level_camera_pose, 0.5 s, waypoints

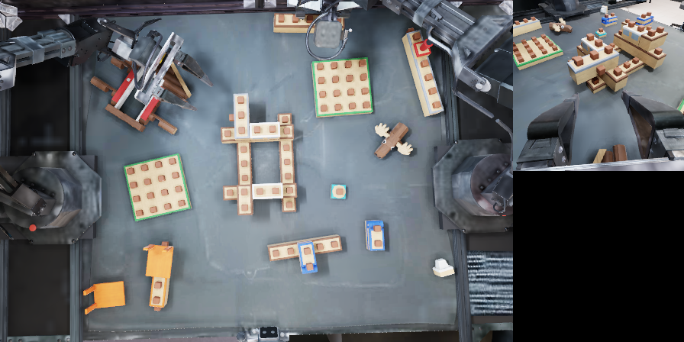R 129 800 396, -1 100 1, 100 1 -3, 57. L -124 773 212, 83 27 -49, -49 -4 -87, 55. Camera 856, -1 100 7, 100 1 0
R532700349499600501600501497057 L469693303583527451451496413055

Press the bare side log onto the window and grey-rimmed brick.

R533703349499600500600501497058 L469693303583527451450496413056
